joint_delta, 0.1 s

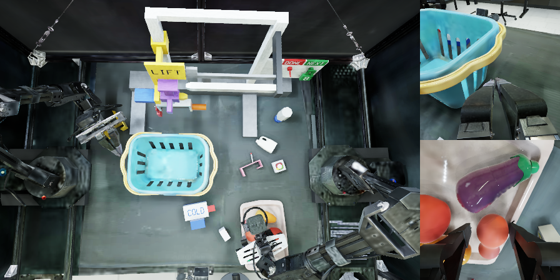R joints 40 16 25 -18 55 124, -196 -172 35, 24 10 -97, -32 95 2, 46. L joints 67 18 47 -51 91 160, 81 260 100, -84 -49 -22, -51 86 0, 0. Camera 1 -1 899, 14 -3 -99, 0 -100 3

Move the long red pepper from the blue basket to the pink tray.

R501480499506524489501
